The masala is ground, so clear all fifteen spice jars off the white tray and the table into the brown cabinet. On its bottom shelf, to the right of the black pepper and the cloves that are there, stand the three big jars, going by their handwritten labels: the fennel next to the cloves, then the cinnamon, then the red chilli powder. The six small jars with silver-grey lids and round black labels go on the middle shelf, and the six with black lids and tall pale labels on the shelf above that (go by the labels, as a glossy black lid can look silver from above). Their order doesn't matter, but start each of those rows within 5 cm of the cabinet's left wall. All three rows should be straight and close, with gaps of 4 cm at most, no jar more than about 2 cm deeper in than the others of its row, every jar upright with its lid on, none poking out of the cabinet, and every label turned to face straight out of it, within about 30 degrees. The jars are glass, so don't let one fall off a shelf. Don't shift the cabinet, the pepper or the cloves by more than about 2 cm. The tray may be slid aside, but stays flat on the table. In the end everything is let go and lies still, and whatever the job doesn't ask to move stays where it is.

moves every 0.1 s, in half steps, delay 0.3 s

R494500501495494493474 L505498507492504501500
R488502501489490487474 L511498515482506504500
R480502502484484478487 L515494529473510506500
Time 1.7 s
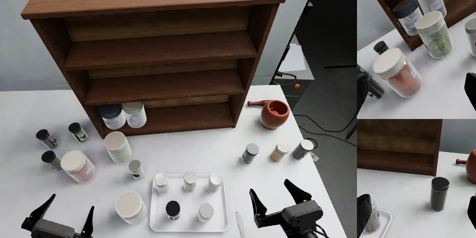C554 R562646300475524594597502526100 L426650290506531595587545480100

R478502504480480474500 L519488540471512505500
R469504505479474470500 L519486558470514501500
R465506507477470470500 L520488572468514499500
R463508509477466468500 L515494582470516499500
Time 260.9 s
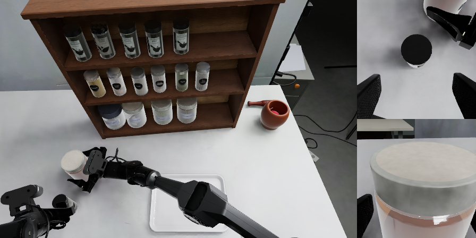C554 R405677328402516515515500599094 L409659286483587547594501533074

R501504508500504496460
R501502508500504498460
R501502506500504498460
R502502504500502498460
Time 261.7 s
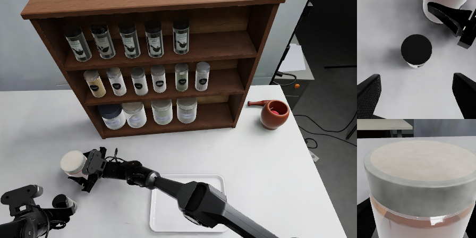C554 R405677328403517516516500599080 L409659286483587547594501533074

R507454507
R511452511500500504490
R530452525497504506490
R551450541495506506490
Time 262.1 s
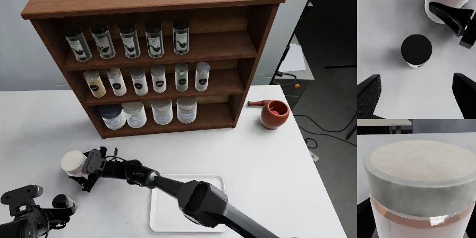C554 R406677328403520517517500599080 L409659286483587547594501533074

R566450550493508509490
R574452553493508511490
R576456545495510514490
R575454539495512514490
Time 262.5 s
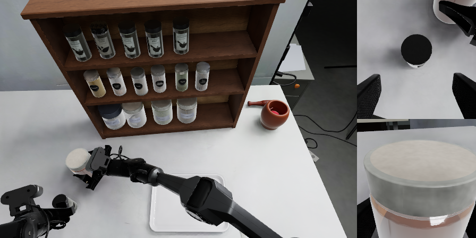C554 R411677331405523519520503598080 L409659286483587547594501533074

R575454533497514514490
R575456533497516514490
R577458533499520516490
R579458535499522516490
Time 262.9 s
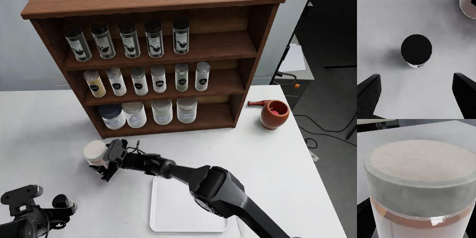C554 R424676338406524524527508596080 L409659286483587547594501533074

R579458535501524514490
R581458535501526514490
R581458535503528512490
R583460536505528512490
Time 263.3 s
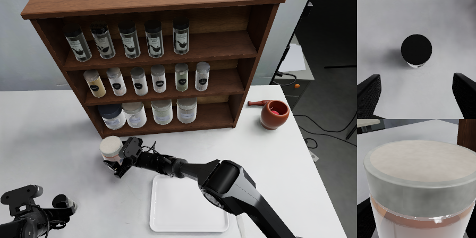C554 R437676342409523534537513592080 L409659286483587547594501533074

R583460536507528513490
R585458536507530511490
R585458534507530511490
R585456534509532509490
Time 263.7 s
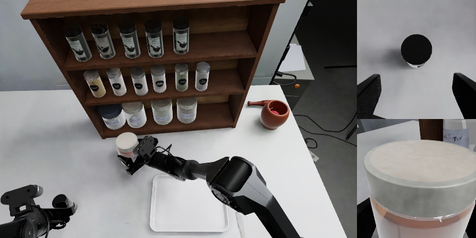C554 R451676346415523546550514585080 L409659286483587547594501533074

R585458534509532509490
R585458534511532507490
R587456534511532507490
R588456532512532505490
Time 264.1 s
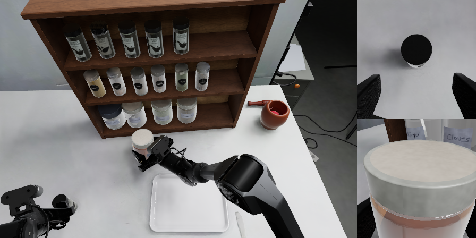C554 R465676350423524560564514576080 L409659286483587547594501533074

R590456532512534505490
R590456530514534503490
R592456528514534503490
R592456528514534501490
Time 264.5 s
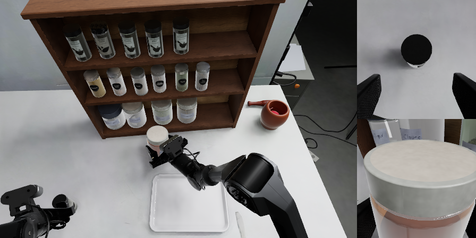C554 R478675353435525572576512564080 L409659286483587547594501533074

R592458526514534501490
R592458524514532499490
R594458522514532499490
R594458522514534499490
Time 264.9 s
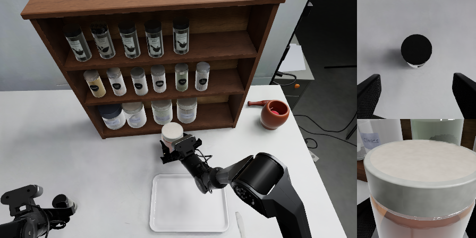C554 R492674356450525583586509550080 L409659286483587547594501533074

R597458521514534499490
R597458519512534499490
R597458519512534499490
R591458516512534497490
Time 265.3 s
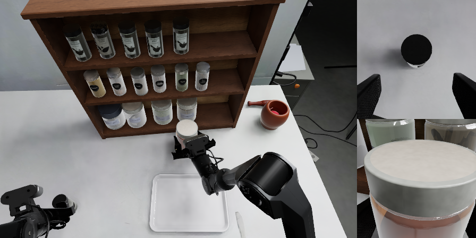C554 R506673359465524591594505534080 L409659286483587547594501533074

R567460514512524499490
R559462513512522499490
R553464513512518499490
R551464511512518499490
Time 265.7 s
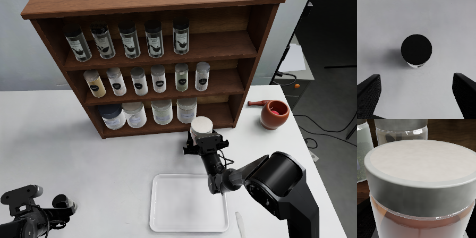C554 R520671361482524595598503518080 L409659286483587547594501533074

R547466510512516499490
R534468507512512499490
R529468509512510499490
R527468508510510501490
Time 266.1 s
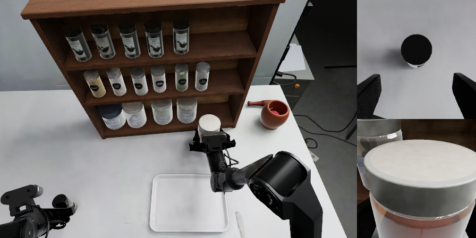C554 R527669362491524597600501509080 L409659286483587547594501533074

R529468511510510501490
R529468513510510501490
R525468510510508499490
R519468512510506499490
